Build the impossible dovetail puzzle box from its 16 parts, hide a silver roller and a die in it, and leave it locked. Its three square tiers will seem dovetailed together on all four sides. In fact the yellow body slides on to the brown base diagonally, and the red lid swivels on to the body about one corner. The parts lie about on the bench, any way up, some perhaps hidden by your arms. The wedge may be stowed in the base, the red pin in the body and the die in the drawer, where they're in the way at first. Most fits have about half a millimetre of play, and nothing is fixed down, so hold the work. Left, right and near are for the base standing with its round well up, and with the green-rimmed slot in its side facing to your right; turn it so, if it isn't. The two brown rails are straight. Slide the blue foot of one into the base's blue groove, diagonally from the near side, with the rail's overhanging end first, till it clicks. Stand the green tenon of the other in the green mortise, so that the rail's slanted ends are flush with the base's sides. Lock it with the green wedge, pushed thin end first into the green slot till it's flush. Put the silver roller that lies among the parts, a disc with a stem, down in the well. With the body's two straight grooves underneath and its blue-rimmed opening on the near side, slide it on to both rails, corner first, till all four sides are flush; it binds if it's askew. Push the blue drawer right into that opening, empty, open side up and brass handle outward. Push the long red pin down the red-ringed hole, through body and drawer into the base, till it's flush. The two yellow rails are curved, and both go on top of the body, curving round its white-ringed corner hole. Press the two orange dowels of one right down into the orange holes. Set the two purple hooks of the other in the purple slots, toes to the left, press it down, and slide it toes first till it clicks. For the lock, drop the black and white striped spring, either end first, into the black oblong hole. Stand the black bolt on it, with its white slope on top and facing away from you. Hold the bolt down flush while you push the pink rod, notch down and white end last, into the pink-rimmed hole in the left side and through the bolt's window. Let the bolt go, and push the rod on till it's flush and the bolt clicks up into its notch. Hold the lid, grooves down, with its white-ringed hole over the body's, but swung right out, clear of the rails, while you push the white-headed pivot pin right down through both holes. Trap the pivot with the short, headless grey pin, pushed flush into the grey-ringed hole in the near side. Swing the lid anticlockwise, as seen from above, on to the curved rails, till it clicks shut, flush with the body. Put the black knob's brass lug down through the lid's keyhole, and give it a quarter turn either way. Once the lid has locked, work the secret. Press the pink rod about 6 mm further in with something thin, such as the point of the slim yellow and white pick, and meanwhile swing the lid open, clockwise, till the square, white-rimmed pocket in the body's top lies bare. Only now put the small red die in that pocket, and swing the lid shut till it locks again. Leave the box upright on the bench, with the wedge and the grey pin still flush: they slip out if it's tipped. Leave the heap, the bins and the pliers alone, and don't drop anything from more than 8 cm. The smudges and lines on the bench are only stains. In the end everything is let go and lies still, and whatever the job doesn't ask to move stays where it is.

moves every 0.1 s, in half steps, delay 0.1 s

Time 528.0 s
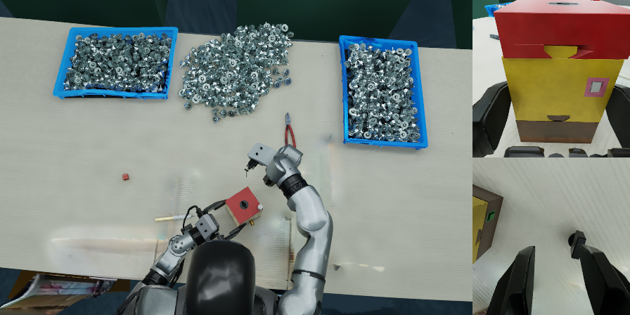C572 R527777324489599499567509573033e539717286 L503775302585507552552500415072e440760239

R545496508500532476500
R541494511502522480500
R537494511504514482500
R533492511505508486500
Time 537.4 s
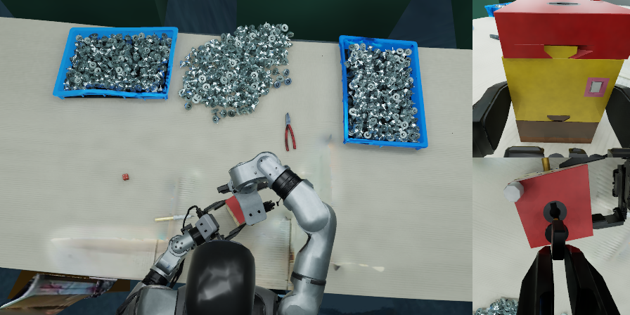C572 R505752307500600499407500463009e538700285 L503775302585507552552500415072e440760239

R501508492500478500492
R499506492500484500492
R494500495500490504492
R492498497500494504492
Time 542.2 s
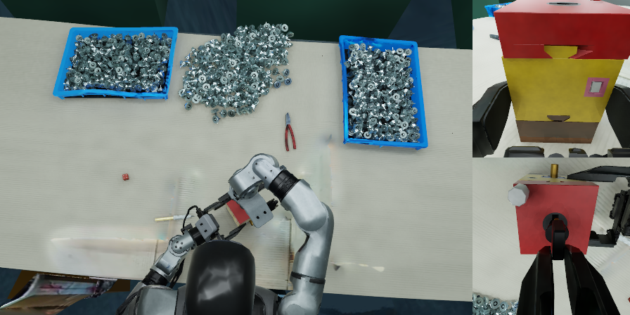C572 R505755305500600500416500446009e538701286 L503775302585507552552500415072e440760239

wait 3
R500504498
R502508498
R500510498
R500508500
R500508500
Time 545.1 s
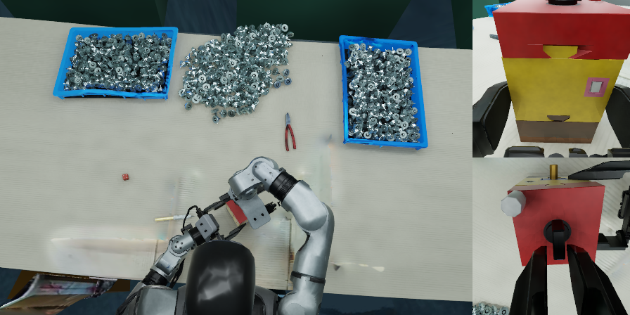C572 R505759306501600499410501456015e539703286 L503775302585507552552500415072e440760239

R502498500500548500500
R502498498500548500500
R504498498500550502500
R502498498498550502500
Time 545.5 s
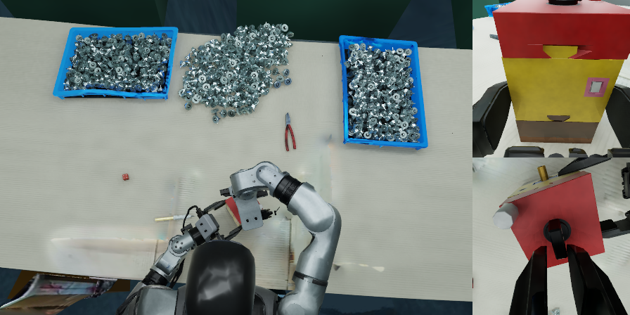C572 R506759306501600499402501482015e542701285 L503775302585507552552500415072e440760239

R502496498498548500500e507476491
R502496500498548500500e503474492
R504500498498550500500
R506504498498550502500
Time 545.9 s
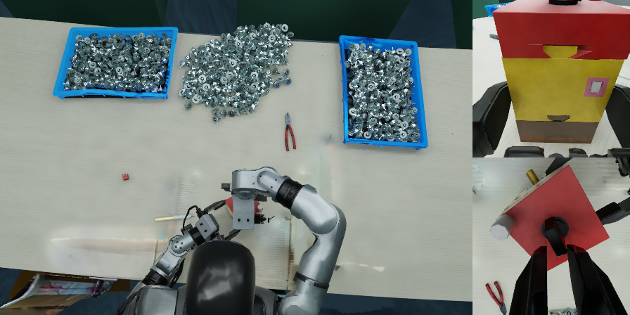C572 R506758306501600499401501514015e543698283 L503775302585507552552500415072e440760239

R504500498500550502500
R504498498500550502500
R504498498498550500500
R504498498498550500500
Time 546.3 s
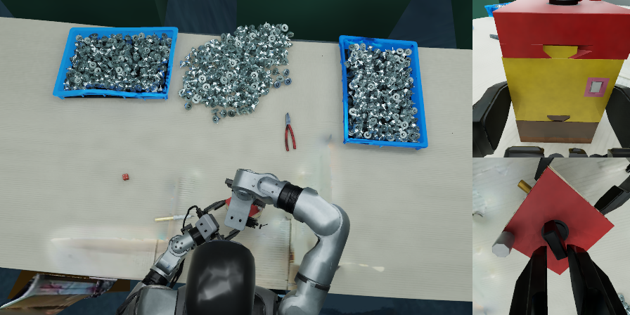C572 R506759306500600499408501538015e544697283 L503775302585507552552500415072e440760239

R504498498500550500500
R504498498500548502500
R506498498500550502500
R504498498498550502500
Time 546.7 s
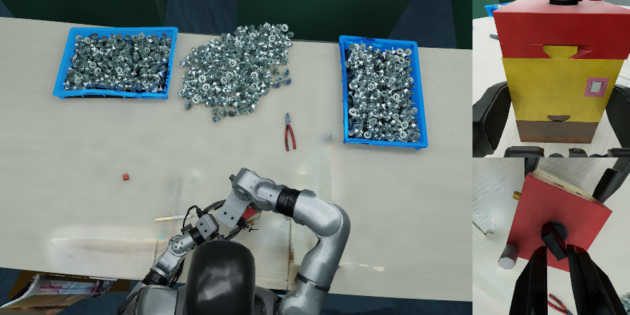C572 R507759305500600499422501563015e544696282 L503775302585507552552500415072e440760239

R504498498498550500500
R502496498500548500500
R500496498500532500495
R498496498500516502495
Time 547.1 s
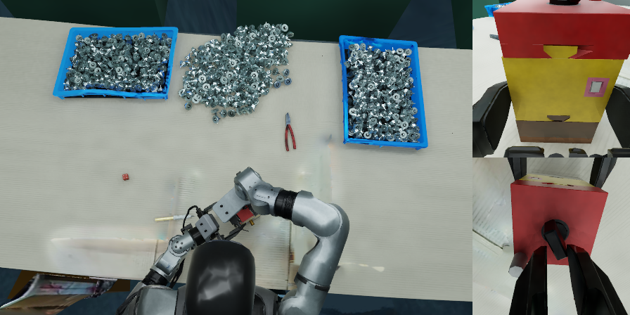C572 R508759305500600498443501582014e544695282 L503775302585507552552500415072e440760239

R498498498500504502494
R496498498500500502495
R498498498500500500495
R498498498500500500495
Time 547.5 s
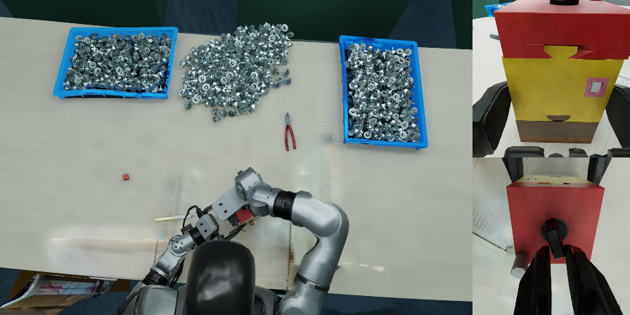C572 R508759305500600499447501585011e543695282 L503775302585507552552500415072e440760239

R498496498500500502505
R496498498
R496498498
R496498498
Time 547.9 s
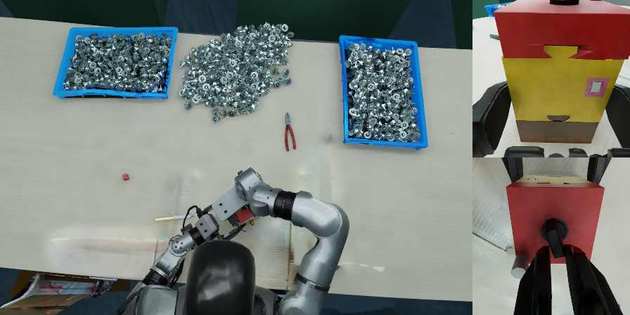C572 R508759305500600499447501585011e543695282 L503775302585507552552500415072e440760239

R498498498
R498498498
R498498498
R498498498
R498498498
R498498498
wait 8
R498498498500506500514
R500500498500514500500
R506502501500522498496
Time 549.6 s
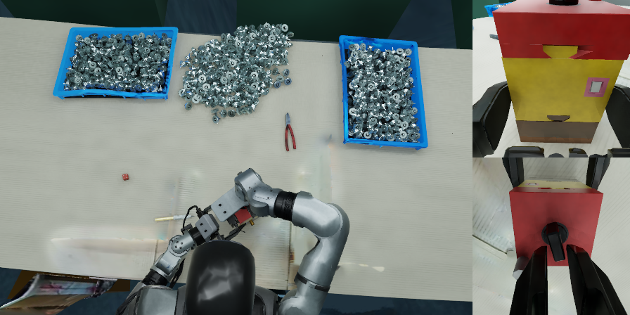C572 R507758304498600498448501585018e544695282 L503775302585507552552500415072e440760239

R508502501502526498490
R506500501502526498494
R506502499502526498500
R506502501502518498500
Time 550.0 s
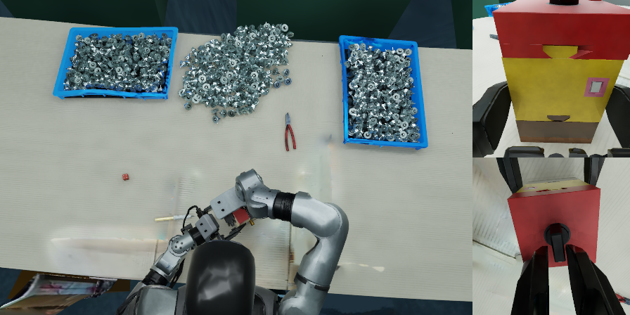C572 R507758304498600498460501592013e543695282 L503775302585507552552500415072e440760239

R506502503502510496500
R506502503
R506502505
R507500507
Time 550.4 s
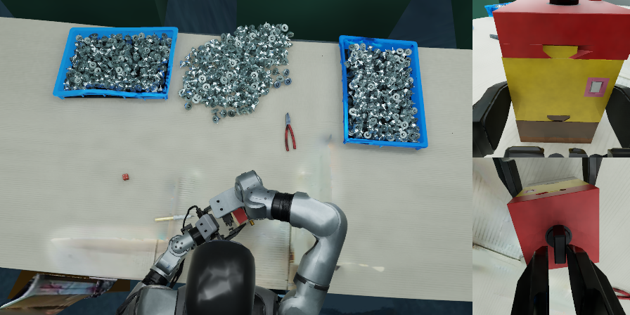C572 R507758303498600498464501593013e543695283 L503775302585507552552500415072e440760239

R507500507
R506500505
R506502505
R506502505
R506502505
R506502505
R506500505
R506500505
R504502506
R506502505
R506502505
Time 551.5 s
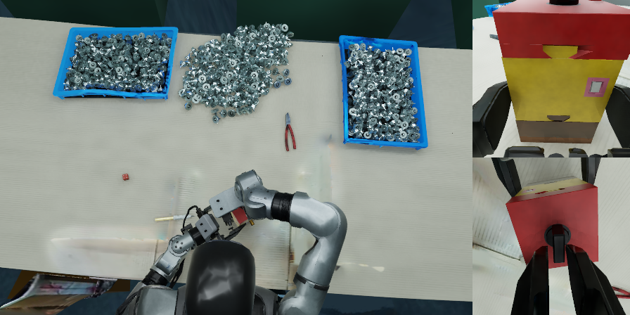C572 R507758304498600498464501593013e542695283 L503775302585507552552500415072e440760239

R506502503
R506500503
R506500503
R506500503
R506502503
R506502503
R506500505
R506500505
R506502503
R506502505502502498509 L500500500500500500514
R506502505502502498509 L500500500500500500510
R506500503502502498506 L500500500500500500509
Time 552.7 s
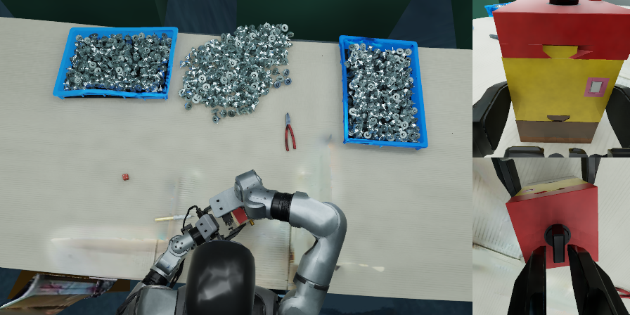C572 R507758304498600498465501594018e542695283 L503775301585508552552500414076e440760239

R506502503
R506502503
R506500505
R506500505
R504478504 L479498490
R504456502 L458496475
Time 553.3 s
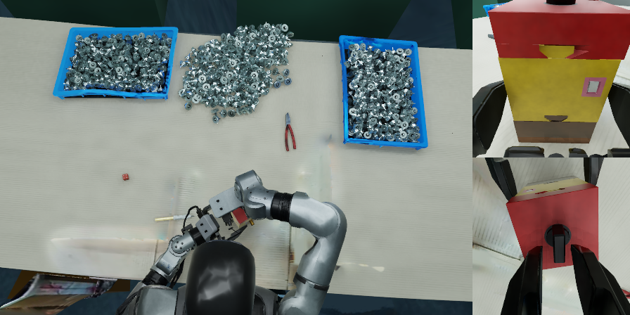C572 R507758304498600498464501593022e543695282 L503775301585508552552500414081e439759239

R491458489489500515500 L441492469
R476474476475498532500 L439488471
R463490467464500551500 L424496484501508506500
R455494464461502561500 L411504495497516514500
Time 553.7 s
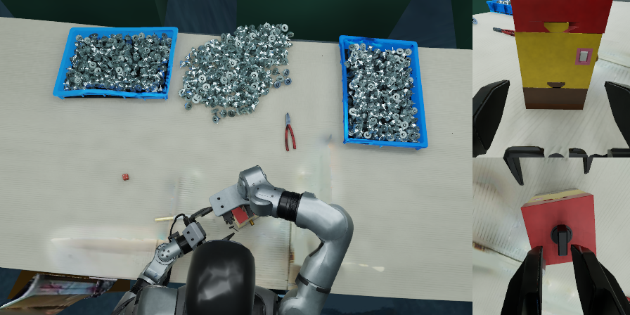C572 R505752301487599489464505593022e546694281 L493776296586510551551501414081e433755234

R459492469466508569500 L392518509492524525500
R464486479470512573500 L385526516488528529500
R483482493476520572500 L377530522487528531460
R494478502480526572500 L373532521487528531460
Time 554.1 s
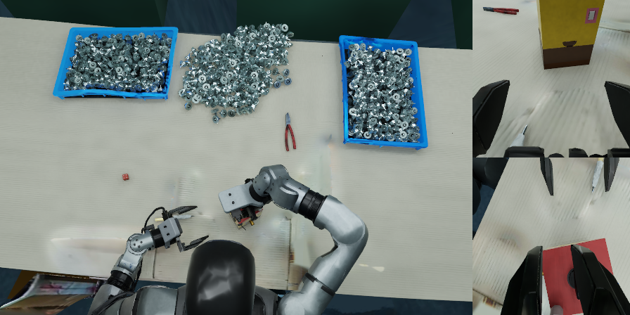C572 R499753295449581471467513594022e556703278 L476779296590525535535504406074e425748239

R521478512488536569500 L369534519487528533466
R540480519494542567500 L367534517487528535486
R570486522503552556500 L408524510490516523495
R586488523508556547500 L450518498491506513500
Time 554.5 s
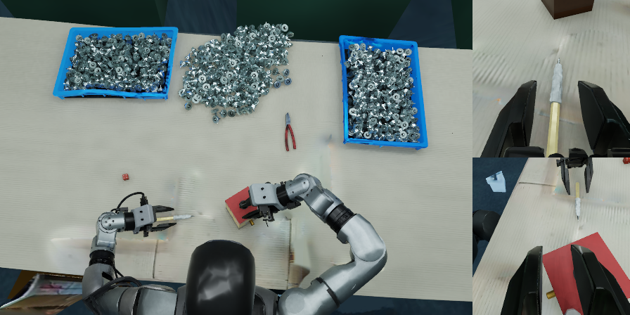C572 R505752297417552482486512598022e568711268 L457784300589543516516503401034e423745250

R604496517513556533500 L479508494496500504500
R607502509514550525500 L490500501
R600510502515542511500 L492498505e492486505
R588514495514534503500 L492496505e490486505
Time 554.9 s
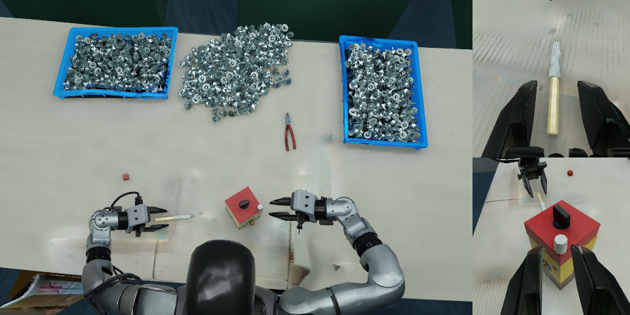C572 R526753299408535517521506598022e575711253 L453786298588547511512501401034e423745253

R564512493510524499500 L493496507
R548510494506518498500 L493496507
R532508495502512498500 L491496507
R524510496500508498500 L491494509
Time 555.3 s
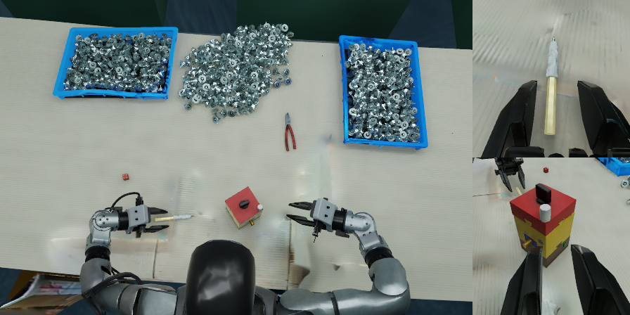C572 R533754299410534528530500595022e576710249 L453786298588547511512500401034e423744253

R516508497 L491494509
R510508495 L491496509
R505508494 L491494509
R505508494 L491496507
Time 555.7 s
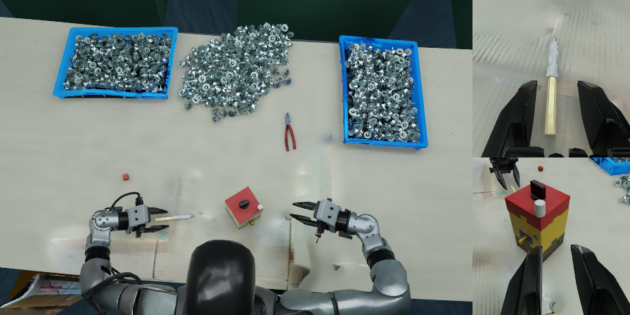C572 R535754299411534531532499595022e576710249 L453786298588547511512500401034e423744253

R505508494 L493496507
R505508494 L493494507
R505508494 L493496507
R505508494 L493496507
R504506496 L491496507
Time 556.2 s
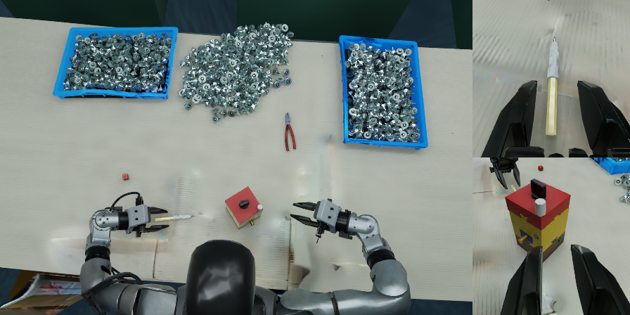C572 R535754299411535531532499595022e576710248 L453786298588547511512501401034e423744253

R504504498 L491496507
L491496507
L491496507
L491496507
L493496507
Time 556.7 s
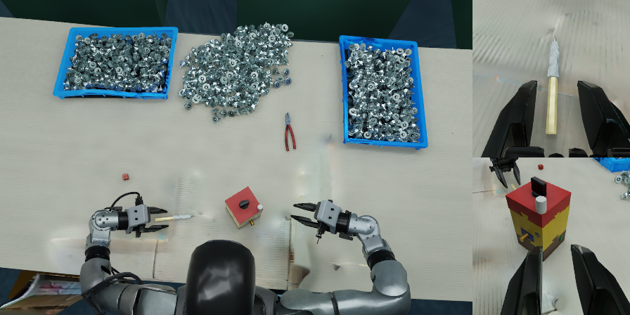C572 R536755298411535531533500594022e576710248 L453786299588547511513501401034e422744253

L494496504
L496498502
hold
hold
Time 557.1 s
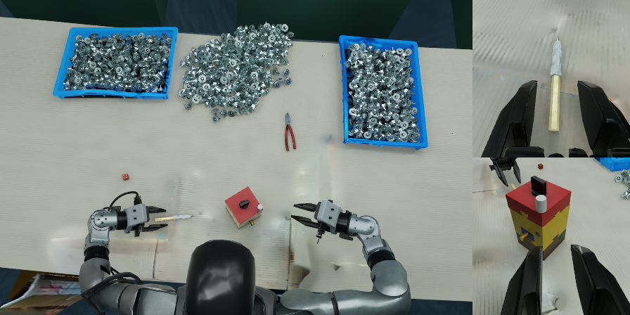C572 R536755298412535531533500594022e576710248 L452785299588547513514501401034e422744253

hold
L512506503500502500500
L522512504500504500500
L526518504498506500500
L524520500498506502500
L520518498
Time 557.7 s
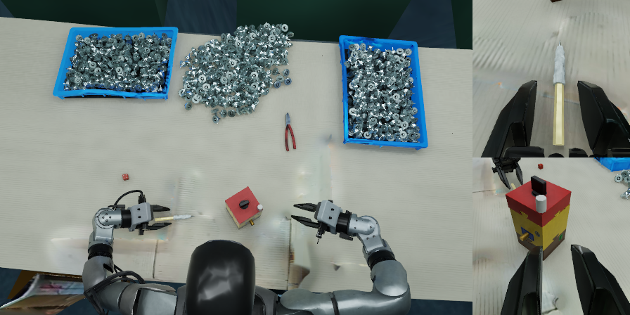C572 R536755298412535531533501594022e576710248 L456786300588546512512502401034e424745254

L518514498
L516508499
L516508499
L516508499
